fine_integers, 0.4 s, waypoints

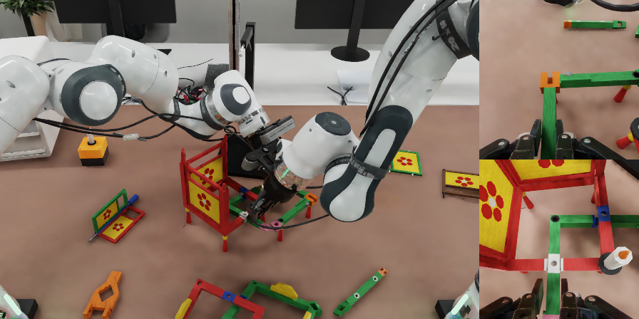R 254 -50 93, 20 40 -89, 72 -68 -14, 21. L 401 -148 75, -48 -52 -71, -71 70 -4, 17. Camera -502 0 817, 81 -1 -59, 0 -100 1
25443,-4983,9311,-25846,-10569,-5030,2066,40060,-14791,7492,9071,-22187,4293,1737

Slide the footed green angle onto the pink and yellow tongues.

24926,-5012,8407,-26304,-10222,-4594,2016,40064,-14811,7484,9043,-22201,4305,1758
